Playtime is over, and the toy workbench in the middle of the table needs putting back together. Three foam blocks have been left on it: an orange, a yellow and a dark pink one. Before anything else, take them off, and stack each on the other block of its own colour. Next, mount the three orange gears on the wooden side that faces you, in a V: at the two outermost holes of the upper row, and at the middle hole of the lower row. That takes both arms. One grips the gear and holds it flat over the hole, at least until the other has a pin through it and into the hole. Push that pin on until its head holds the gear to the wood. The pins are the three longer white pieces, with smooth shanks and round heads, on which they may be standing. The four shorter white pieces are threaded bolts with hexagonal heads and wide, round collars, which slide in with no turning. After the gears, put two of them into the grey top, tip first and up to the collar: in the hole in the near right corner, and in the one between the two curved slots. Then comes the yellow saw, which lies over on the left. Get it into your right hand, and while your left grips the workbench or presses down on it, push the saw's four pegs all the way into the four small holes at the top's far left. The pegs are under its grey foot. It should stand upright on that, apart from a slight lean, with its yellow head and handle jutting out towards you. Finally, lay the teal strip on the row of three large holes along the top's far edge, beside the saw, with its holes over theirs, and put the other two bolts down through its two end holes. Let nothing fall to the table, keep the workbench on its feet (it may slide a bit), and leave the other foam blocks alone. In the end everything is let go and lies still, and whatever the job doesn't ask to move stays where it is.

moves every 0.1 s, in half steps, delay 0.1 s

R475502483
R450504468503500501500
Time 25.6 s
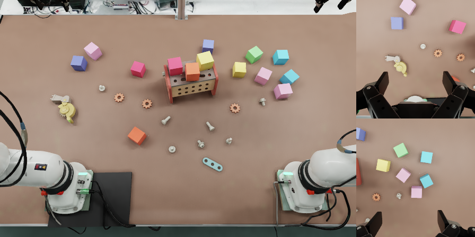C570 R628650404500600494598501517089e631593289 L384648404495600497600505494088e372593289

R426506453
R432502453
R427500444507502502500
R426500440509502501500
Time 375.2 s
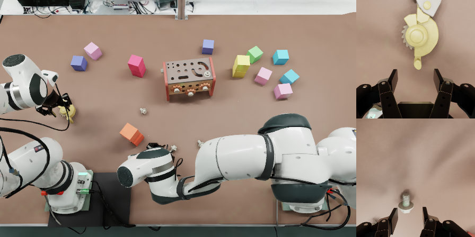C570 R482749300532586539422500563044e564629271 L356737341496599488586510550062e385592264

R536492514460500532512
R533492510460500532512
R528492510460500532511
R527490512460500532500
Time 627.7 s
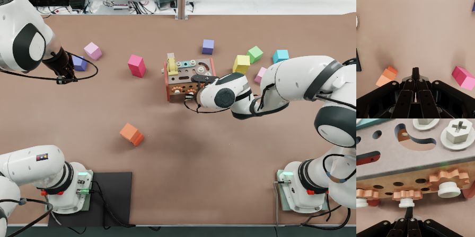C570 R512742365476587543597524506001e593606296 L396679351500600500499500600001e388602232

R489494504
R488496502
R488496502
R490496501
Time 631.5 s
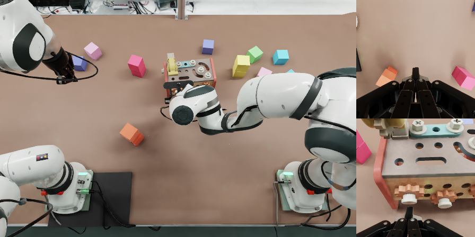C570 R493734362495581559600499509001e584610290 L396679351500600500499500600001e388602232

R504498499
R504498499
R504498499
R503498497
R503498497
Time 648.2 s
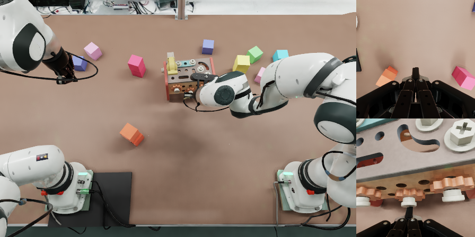C570 R510741366474587542596526505001e594606297 L396679351500600500499500600001e388602232

R546460454
R565456462
R570460475
R570470496
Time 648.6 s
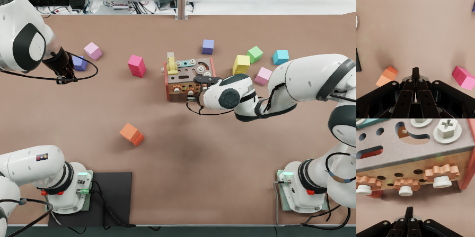C570 R516737359475587542597526505001e599602294 L396679351500600500499500600001e388602232

R561480512
R550488519
R540492521
R531494519
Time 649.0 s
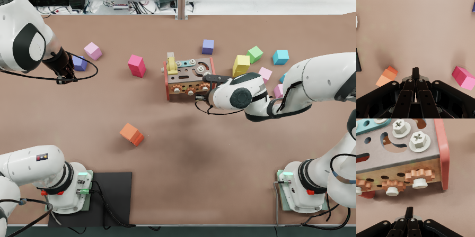C570 R525734360476587543597525504001e605599292 L396679351500600500499500600001e388602232

R519496519
R511496522
R506496525
R505498528
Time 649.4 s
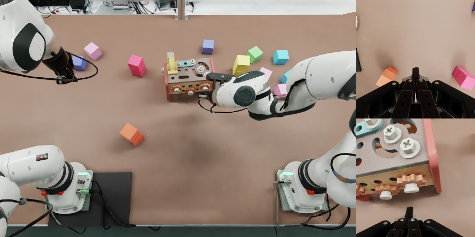C570 R527734362476587543597525503001e606598292 L396679351500600500499500600001e388602232

R503498528
R499498523
R498500520
R495500516
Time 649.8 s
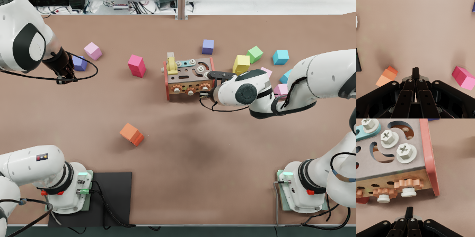C570 R528734364476587543597525504001e607598292 L396679351500600500499500600001e388602232

R494500515
R494500515
R494500515
R494502515
R496502514
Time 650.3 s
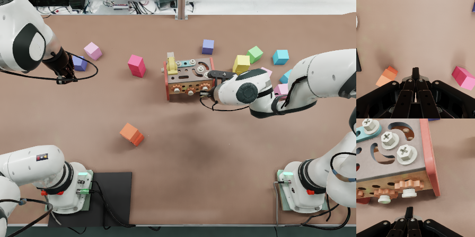C570 R528733365475587542597526504001e607598293 L396679351500600500499500600001e388602232

R495506510
R495508504
R494510502
R496508499
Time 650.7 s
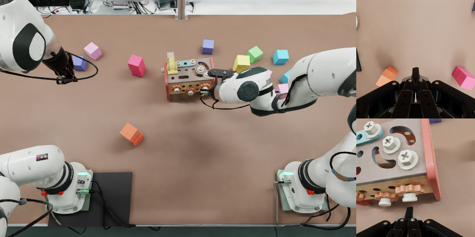C570 R528733366474587543596526506001e606599293 L396679351500600500499500600001e388602232

R497504499
hold
R499496498
R499496498
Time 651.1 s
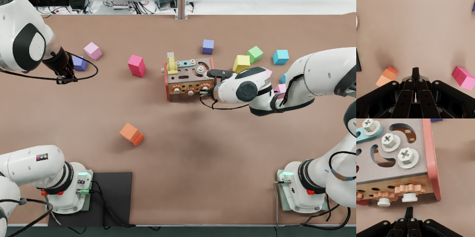C570 R527734366474587542596526506001e605599294 L396679351500600500499500600001e388602232

R499496498
R499496496
R499496496
R501496496
R501496496
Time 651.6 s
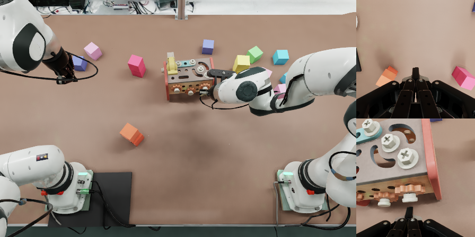C570 R527734366474587542596526505001e605599294 L396679351500600500499500600001e388602232

R501496496
R501496496
R501496496
R501496497
R500498500
R499500504
R501500508
R499502511499500498500
R499502511
R499502511
R501504510
R502504512
R502504514
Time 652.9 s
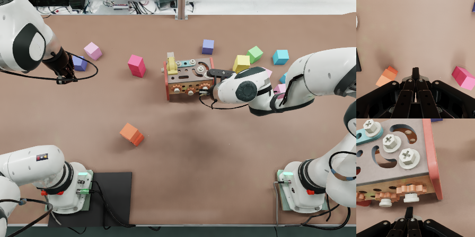C570 R527734366474587542596526505001e605599294 L396679351500600500499500600001e388602232

R502504514
R502506514
R502508514
R502506514
